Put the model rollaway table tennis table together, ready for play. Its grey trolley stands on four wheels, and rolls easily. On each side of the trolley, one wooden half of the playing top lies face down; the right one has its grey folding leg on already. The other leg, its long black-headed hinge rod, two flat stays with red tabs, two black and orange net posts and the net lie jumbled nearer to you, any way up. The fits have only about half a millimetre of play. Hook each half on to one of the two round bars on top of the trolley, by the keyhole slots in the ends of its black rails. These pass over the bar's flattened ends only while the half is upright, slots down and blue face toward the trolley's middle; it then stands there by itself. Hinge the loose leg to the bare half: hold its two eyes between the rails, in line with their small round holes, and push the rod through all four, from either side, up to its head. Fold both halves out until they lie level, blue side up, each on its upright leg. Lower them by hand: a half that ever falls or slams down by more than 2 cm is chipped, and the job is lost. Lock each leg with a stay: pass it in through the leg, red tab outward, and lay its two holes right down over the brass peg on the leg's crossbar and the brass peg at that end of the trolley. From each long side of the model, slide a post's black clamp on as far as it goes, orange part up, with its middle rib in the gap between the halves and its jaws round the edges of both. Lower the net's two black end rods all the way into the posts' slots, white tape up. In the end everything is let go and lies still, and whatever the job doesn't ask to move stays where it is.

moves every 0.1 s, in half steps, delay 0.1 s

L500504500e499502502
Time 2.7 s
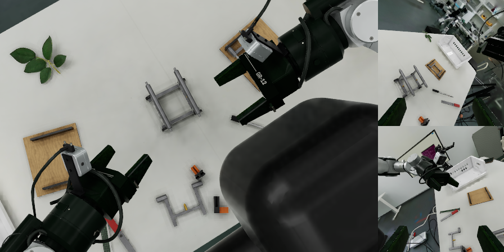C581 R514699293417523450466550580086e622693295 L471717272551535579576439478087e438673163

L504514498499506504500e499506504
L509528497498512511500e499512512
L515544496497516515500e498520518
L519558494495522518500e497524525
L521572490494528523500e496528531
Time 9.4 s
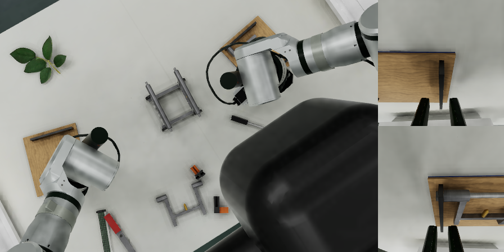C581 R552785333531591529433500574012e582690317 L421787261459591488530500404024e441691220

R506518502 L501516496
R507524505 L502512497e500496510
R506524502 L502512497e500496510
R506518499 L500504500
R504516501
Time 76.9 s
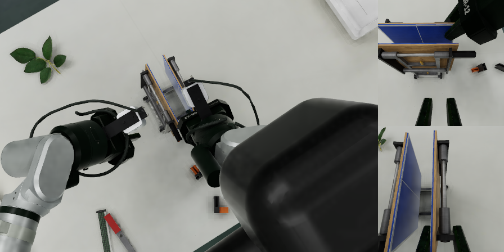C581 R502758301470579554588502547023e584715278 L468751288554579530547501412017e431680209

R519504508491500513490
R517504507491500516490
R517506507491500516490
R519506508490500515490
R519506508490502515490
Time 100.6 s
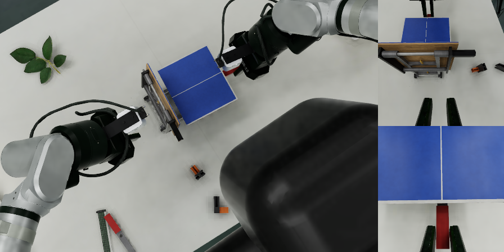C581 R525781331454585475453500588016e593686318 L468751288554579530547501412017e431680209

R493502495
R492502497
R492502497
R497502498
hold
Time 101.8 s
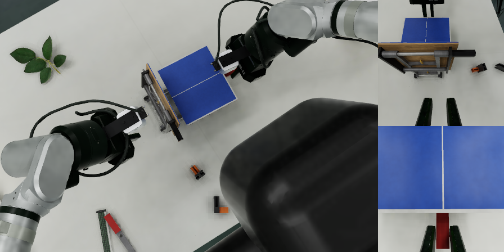C581 R524783330454586475452500588016e591687318 L468751288554579530547501412017e431680209

R500506500
R500506500
R501506498
R501508498
R501506498
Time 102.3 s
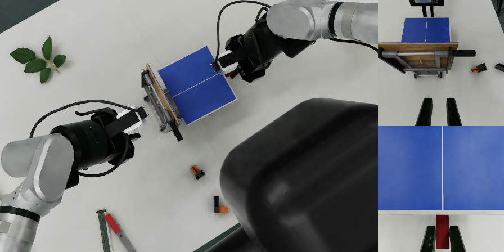C581 R524784330455586475452500588016e590688317 L468751288554579530547501412017e431680209

R501506498
R500506500
R501508498
R501506498
R501504498
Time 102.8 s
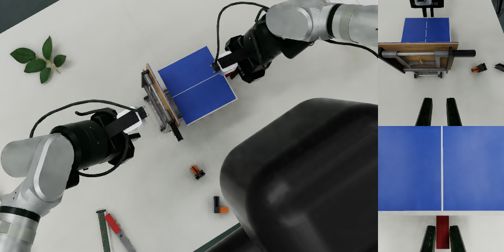C581 R524786330455586475452500588016e589689317 L468751288554579530547501412017e431680209

R501506498
R501504498
hold
hold
hold
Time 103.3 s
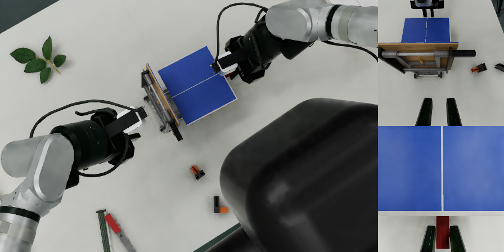C581 R524787330454586475452500588016e589690316 L468751288554579530547501412017e431680209

R503500499497502501516
R502500501497502501516
R500502500500500500513
hold
hold
hold
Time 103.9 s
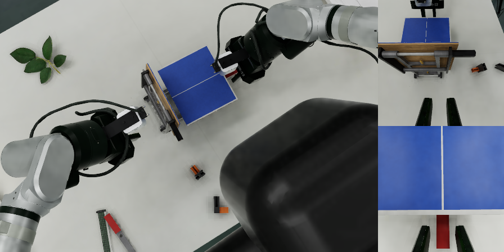C581 R524787330454585475452500588030e589690316 L468751288554579530547501412017e431680209

hold
R503488502
R507476505
R507480507
R507480507
R508474506
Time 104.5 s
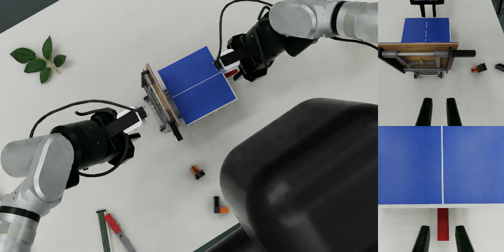C581 R525783330454585475452501588030e591688317 L468751288554579530547501412017e431680209

R509470508
R505482506
R504486505
R505484503
R504488505
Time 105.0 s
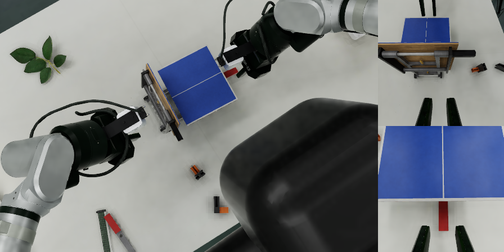C581 R526778331454585474452501588030e595684319 L468751288554579530547501412017e431680209

R502496504
hold
hold
L502500501501500498500e501502498
L512496508505500496500e501504498
L525490517512498493500e502506497
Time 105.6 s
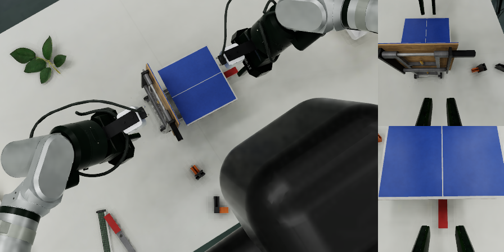C581 R526777331454585475452501588030e596683320 L468751288555578530547501412017e431680209

L538484526517498490500e505508496
L547478530519496486500e505512496
L554472537524494483500e508514496
L559464541530494481500e509518494
L558458542530490481500e510520492
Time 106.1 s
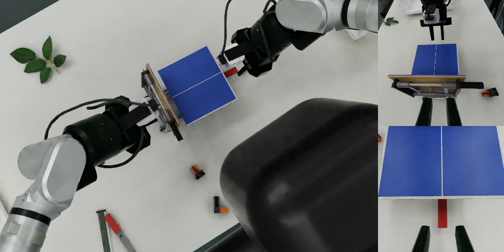C581 R526777332454585475452500588030e596683320 L479744297561564546551512415017e432683208

L557450544529486479500e513520492
L553442546532482478500e513522492
L544436545533478477500e514522490
L536436539529476476500e515524489
L526438537526470476500e517524490
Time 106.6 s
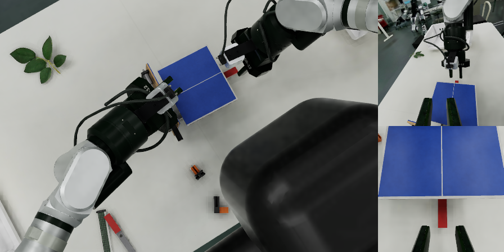C581 R526777332454585475452500588030e596683320 L491730309561536571568523430017e436688206

L513438533525466478500e518524488
L505446525519466479500e518524488
L493454517514464480500e519524486
L484462513511462481500e519524486
L476474507504460481500e521524487
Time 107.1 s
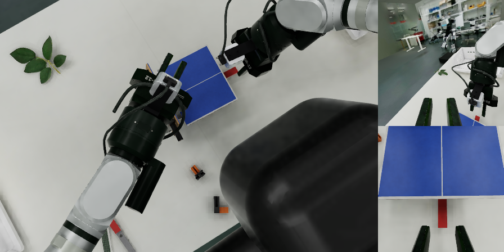C581 R526777332454585475452500588030e596683320 L491715317538511592590520460017e440694203

L471484500500460486500e519522486
L471496490496462485500e519520486
L470506484492464487500e519518486
L472514481488468489500e519518486
L475520476485470490500e519516486
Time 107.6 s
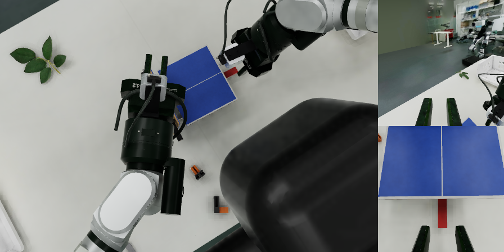C581 R526777332454585475452500588030e596683320 L482713316505511599600508494017e445699200

L476522471485472490500e518514488
L481524470484476491500e515512489
L488526472483482493500e514510490
L491522474485486494500e513510492
L491518477488488497500e510508492
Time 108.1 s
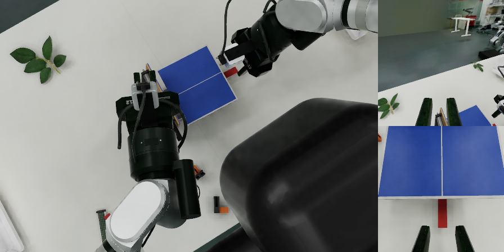C581 R526777332454585475452500588030e596683320 L477719309485525596599502515017e448702198

L495512482492490497500e508506496
L500508490495494497500e504502498
L502506497e501502498
L501502498
hold
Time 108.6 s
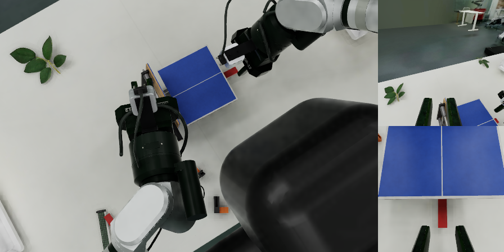C581 R526777332454585475452500588030e596683320 L476721306480530593598500521017e451703197

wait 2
L501510496497498501500e504504501
L506530487489490498500e521514502
L519556476479482495500e544530506
L535576463471478492500e564540510
L549584449464476492500e576542509
L559582439461476493500e584538512
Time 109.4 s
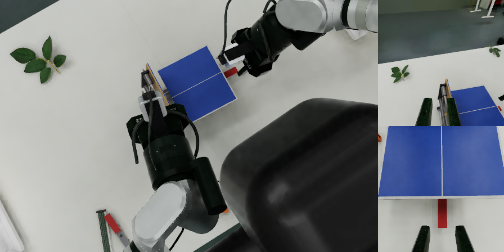C581 R526777332454585475452500588030e596683320 L479733300468546583594502535017e459709198

L567570437461478493500e584532512
L566554439465484495500e578524510
L557534449472490495500e563516507
L537520467482494498500e541508504
L516508487494498498500e518504502
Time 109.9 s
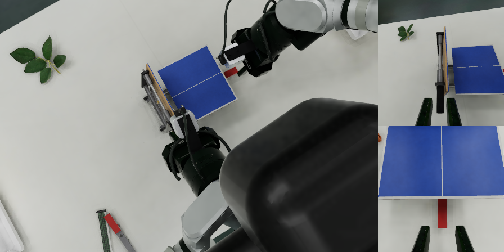C581 R526777332454585475452500588030e596683320 L493747286460569560588510547017e477715201

L504502498
hold
hold
hold
L498502503500500500523
L497504505500500500523
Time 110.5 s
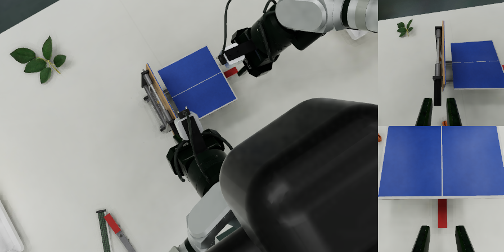C581 R526777332454585475452500588030e596683320 L495748285460570559588511547021e479716201

L494508505500500500515
L493510507
L492510509
L492510509
L492510509
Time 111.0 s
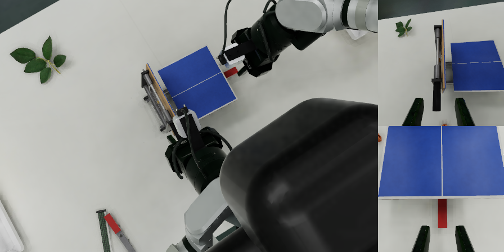C581 R526777332454585475452500588030e596683320 L494750286460571559588510547040e478715201

L492510509
L492508509
L492508509
L492510509
L490512508
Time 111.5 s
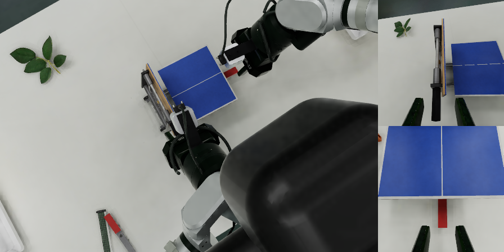C581 R526777332454585475452500588030e596683320 L493752288460571559588510547040e478715202

L492506504
L494506505e487496515
L494508508e486496517
L493508507
L494508505
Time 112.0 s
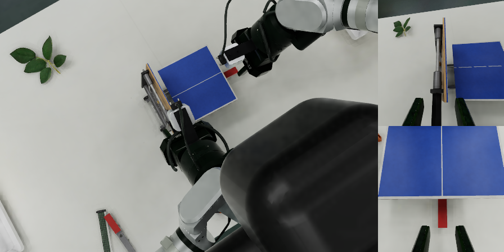C581 R526777332454585475452500588030e596683320 L491754290460571559588510547040e476715204

L495506504
L494504505
L494504505
L494506505e488496514
L494506505e487496515
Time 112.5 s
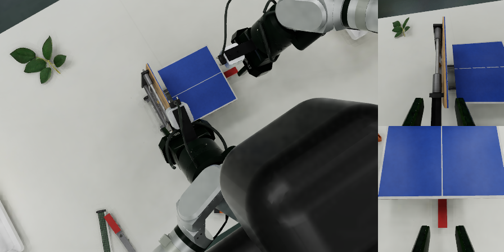C581 R526777332454585475452500588030e596683320 L490756291460571559588510547040e475715205

L495504504
L498506503
L497506505
L497506505
L497504505
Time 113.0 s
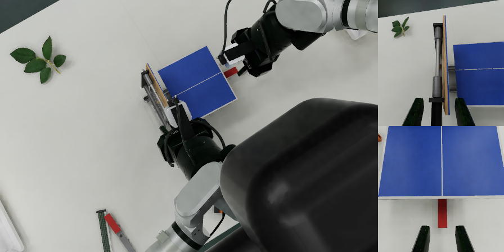C581 R526777332454585475452500588030e596683320 L490757292460570559588511547040e473714207

L497506505e490496515
L495504507e489494517
L495504504
L497502501499500502460
L498502499499500502460
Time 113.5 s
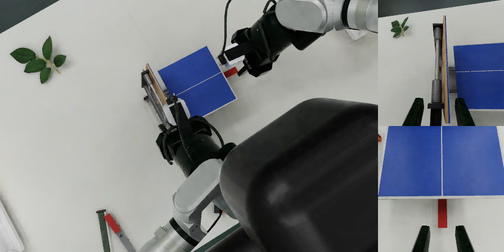C581 R526777332454585475452500588030e596683320 L489758293460570559588510547033e472713208

L498500499500500500474
L500500500500500500478
L500500500500500500478
L500500500500500500478
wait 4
L498502499
L498504499501500496490
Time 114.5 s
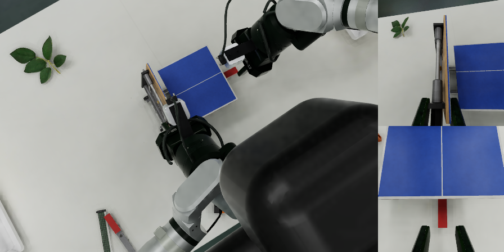C581 R526777332454585475452500588030e596683320 L489758293460570559587511547023e471713208

L494502498504500491490
L489502495506500485490
L484504491507498483490
L485504490508498481490
L483504489510498482490
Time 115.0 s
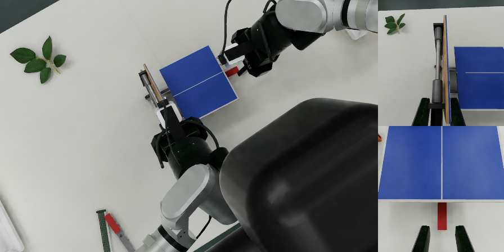C581 R526777332454585475452500588030e596683320 L487758293468571563588498547023e467712204

L483504489510498482490
L483506489508500481490
L485506490508500481490
L485506490507498483490
L485506490507498483490
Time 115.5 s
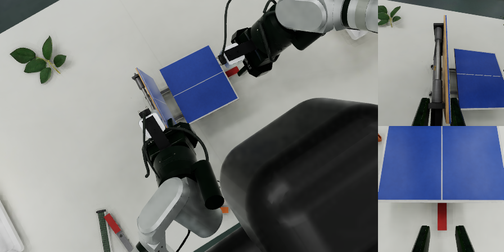C581 R526777332454585475452500588030e596683320 L485758291480569569586479546023e461710195

L487506491506500487490
L487506491505500489490
L488506492505498489490
L488506492505498489490
L488506492504498491490
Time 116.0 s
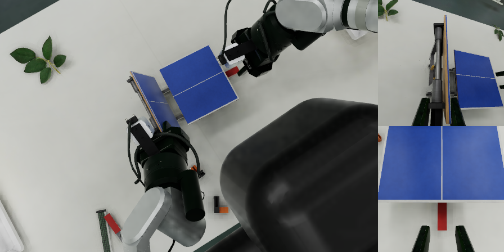C581 R526777332454585475452500588030e596683320 L482759290488567574583466544023e457707190

L490506493504500491490
L492506494
L492506494501498496490
L492506494503498492490
L490506493504500491490
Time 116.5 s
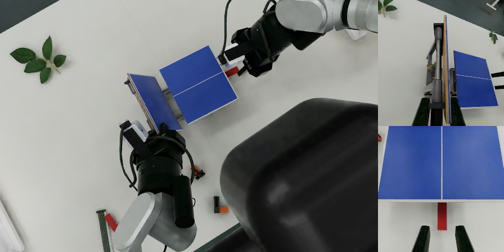C581 R526777332454585475452500588030e596683320 L481759289493564576580458543023e456705187

L490506493503500492490
L490506493503498492490
L492506494503498492490
L492506494503498492490
L490506493504500491490
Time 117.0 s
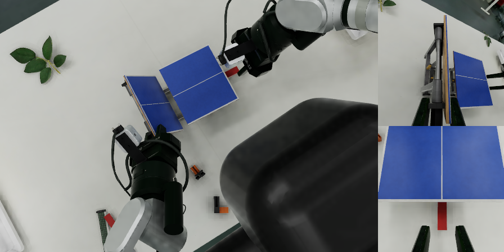C581 R526777332454585475452500588030e596683320 L480760288497562579577451541023e455704184

L489506495503500492490
L493504495
L495504497
L497504498
L497504498
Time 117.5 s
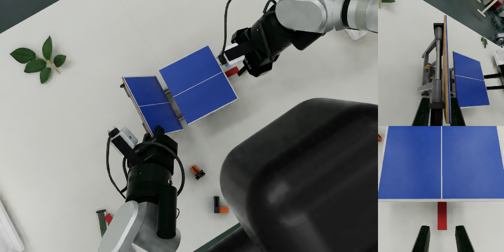C581 R526777332454585475452500588030e596683320 L479760288500560580574447540023e454703182

L497504498
L497504498
L497502498
L497502498
L497502498
L497502498
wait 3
L495506497504500491490
L491510496510500482490
L486514493513500477490
L482516490514500473490
L481516489516500470490
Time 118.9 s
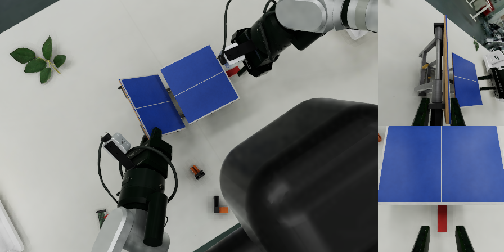C581 R526777332454585475452500588030e596683320 L478762287509553584566433535023e455703179

L481518489516498470490
L486518493515498471490
L487518494514498473490
L491512496510500482490
L492512497509500484490
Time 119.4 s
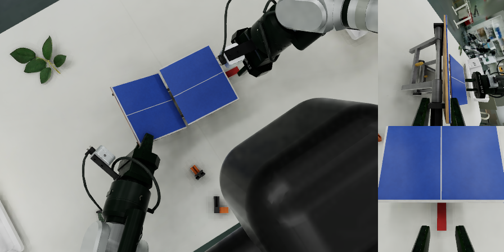C581 R526777332454585475452500588030e596683320 L474766285520537591546415525023e459704177

L494512498510500482490
L494514498510498482490
L496508499507500490490
L497508501507500490490
L497510501506500487490
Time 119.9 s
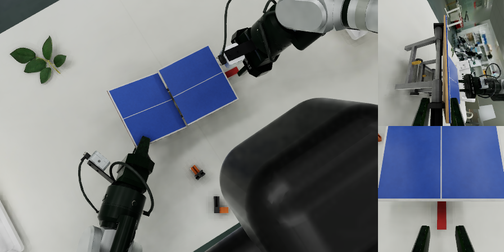C581 R526777332454585475452500588030e596683320 L473768284524527593534408518023e461707180

L497510501506500487490
L497508501508500488490
L499506502506500492490
L499506502503500492490
L499506502503500492490
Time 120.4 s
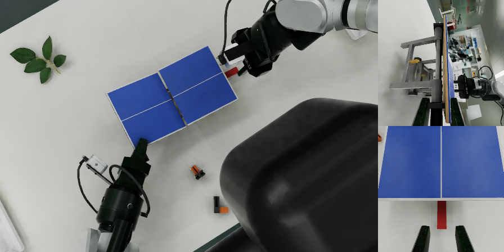C581 R526777332454585475452500588030e596683320 L472770284527519594524404513023e463709185

L499506502506500492490
L501506503506500492490
L501506503505500493490
L501506503505500493490
L501506503504500491490
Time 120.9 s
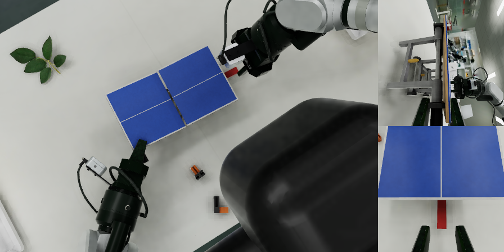C581 R526777332454585475452500588030e596683320 L472771284528513595516402509023e465711190

L501506503504502491490
L501506503506502492490
L501504503
L502504504502500497490
L503504502503500495490
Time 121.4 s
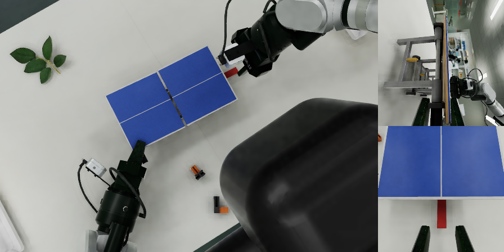C581 R526777332454585475452500588030e596683320 L471773284529508595510401505023e467712196

L503504502
L502502504
hold
hold
hold
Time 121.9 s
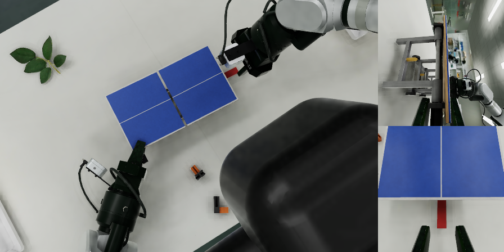C581 R526777332454585475452500588030e596683320 L471773284529506596507400504023e468713200

hold
L502500501500500500514
L502500501500500500507
L503498502500500500510
L503494502
L502496501501502498509
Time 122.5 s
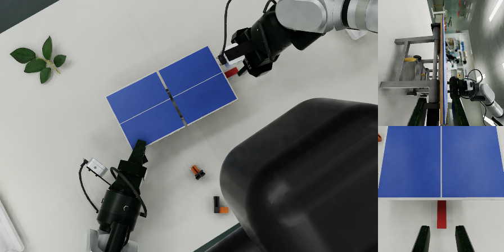C581 R526777332454585475452500588030e596683320 L472774284528507596508400505032e468713200

L500498500500500500507
L502498501500500500510
L502500501500500500507
hold
hold
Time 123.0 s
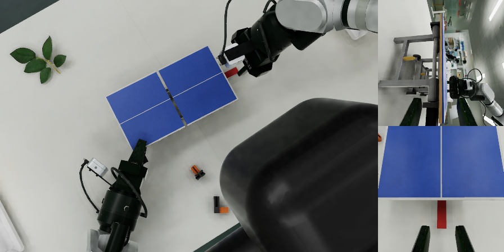C581 R526777332454585475452500588030e596683320 L472774284529507596508400505045e467712199

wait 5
L493500476e497498483
L479496432e487492448
L473496416e484488438
L482500449e490492464
L495498487
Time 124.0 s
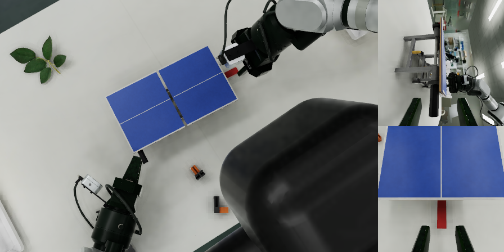C581 R526777332454585475452500588030e596683320 L469773274529507595507400505045e466711191

hold
hold
L497502498
L497502498
hold
hold
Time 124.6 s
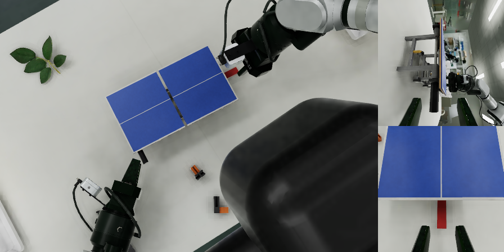C581 R526777332454585475452500588030e596683320 L469773273529507596507400505045e466711190

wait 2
L513500477e502498482
L538500437e510492444
L548504423e512490433
L529504454e509494462
L508500488
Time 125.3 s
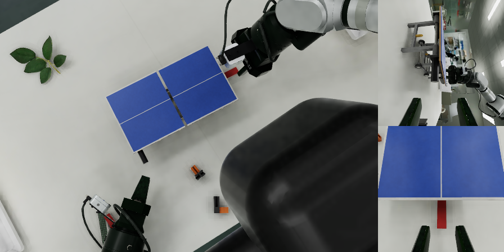C581 R526777332454585475452500588030e596683320 L475773263529507596508400504045e467710182

hold
hold
hold
L503500502500502500500e499500502
L511494505502508504500e495498504
L526488508506518509500e489498505
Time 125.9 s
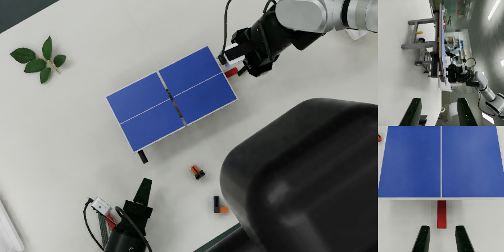C581 R526777332454585475452500588030e596683320 L476772262530506595508400504045e467709181

L538480512509526516500e484496509
L548476511513534521500e479494510
L556474507516540526500e475492515
L562472501520546531500e470490519
L566474492523552533500e466488521
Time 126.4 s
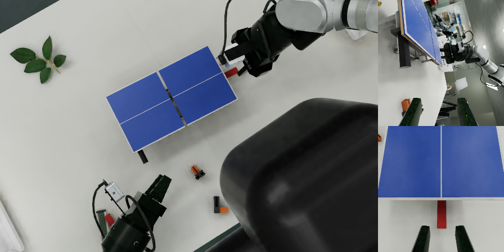C581 R526777332454585475452500588030e596683320 L487768264555505584525404490045e462708183

L566478482526558537500e465486522
L561484471528562541500e463484523
L552490460531564543500e460480523
L539500449533568544500e460478523
L525508442534570545500e460476526
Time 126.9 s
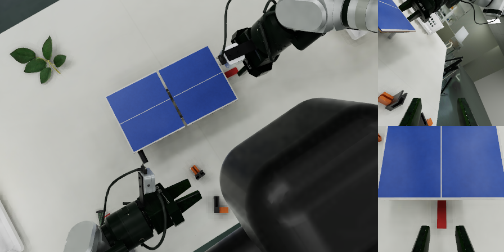C581 R526777332454585475452500588030e596683320 L502765256587516546541424449045e453704189

L507514440536570546500e459472525
L491520436538572548500e460468523
L473524440539572546500e460468523
L455528445537572545500e463466523
L438528453536570544500e465464522
